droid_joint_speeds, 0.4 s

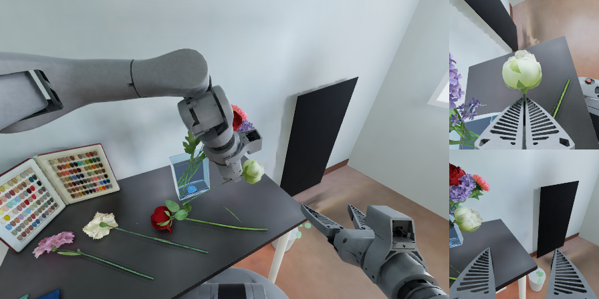R joints -143 2 8 -167 8 -24 3, 215 -258 197, 93 0 -36, -1 -100 -2, 119. L joints -23 37 88 -122 -121 69 52, 342 -17 196, 45 -21 -87, -86 -36 -36, 0. Base. Camera -117 23 602, 84 0 -54, 0 -100 0

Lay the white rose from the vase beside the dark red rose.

[0.00, -0.03, 0.01, 0.00, 0.03, 0.01, -0.04, 0.01, -0.12, -0.40, 0.39, 0.33, -0.03, -0.07, 0.16, 1.00, 0.000, 0.000, 0.000]
